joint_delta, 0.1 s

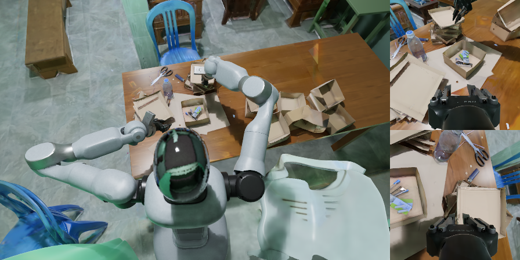R joints -139 -77 72 60 61 -21 -34, 729 -110 155, 42 15 -89, 91 -6 42, 18. L joints -14 -19 66 -133 -104 33 -36, 430 101 176, 55 -40 -74, -59 -81 0, 41. Camera -172 -22 1254, 46 -2 -89, -4 -100 0

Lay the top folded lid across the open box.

R492497500492498504501499 L500500500500500500500501
